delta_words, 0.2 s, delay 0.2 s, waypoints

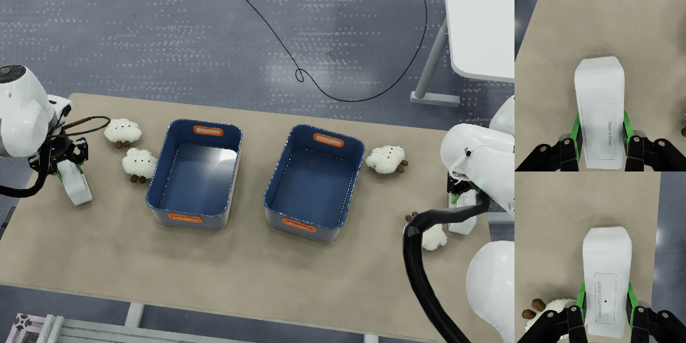R 508 998 585, 0 100 0, 97 0 -23, 47. L -475 997 665, 0 100 0, 89 0 46, 47. Camera 1064, 0 83 56, 100 0 0

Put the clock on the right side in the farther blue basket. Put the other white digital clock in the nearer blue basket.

R left 16 up 86 away 3 tipnear 1 close 41 L right 56 up 58 away 9 cw 5 close 41
